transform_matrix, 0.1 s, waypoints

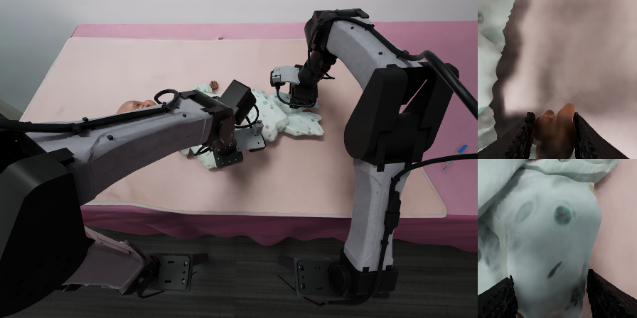R 491 -146 51, 9 19 -98, 100 -6 8, 56. L 299 44 44, 19 -8 -98, -94 -30 -16, 34. Camera 57 2 552, 41 3 -91, 3 -100 -2
right matrix: 0.040 0.995 0.087 0.491 0.980 -0.056 0.188 -0.146 0.192 0.077 -0.978 0.051; gripper: 0.056
left matrix: 0.280 -0.942 0.186 0.299 -0.951 -0.299 -0.078 0.044 0.130 -0.155 -0.979 0.044; gripper: 0.034

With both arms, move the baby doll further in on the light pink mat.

right matrix: 0.069 0.996 0.053 0.485 0.978 -0.078 0.193 -0.146 0.196 0.038 -0.980 0.050; gripper: 0.020
left matrix: 0.290 -0.948 0.134 0.289 -0.950 -0.302 -0.081 0.047 0.118 -0.103 -0.988 0.040; gripper: 0.000
